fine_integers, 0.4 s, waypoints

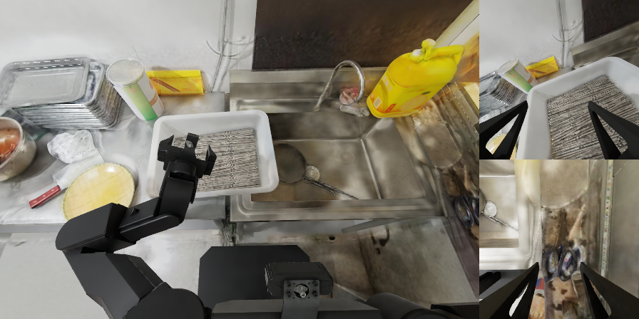R 318 -737 122, 33 0 -94, 1 -100 0, 65. L 422 225 237, 94 0 -35, -12 -94 -32, 99. Camera 128 90 750, 43 -1 -90, -1 -100 1
31754,-73651,12208,-30955,-130,-5282,6528,42246,22480,23738,-23932,4261,-16565,9890

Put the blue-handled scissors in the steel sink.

34186,-74532,1845,-31058,552,-4935,6572,42246,22480,23738,-23936,4261,-16560,9890
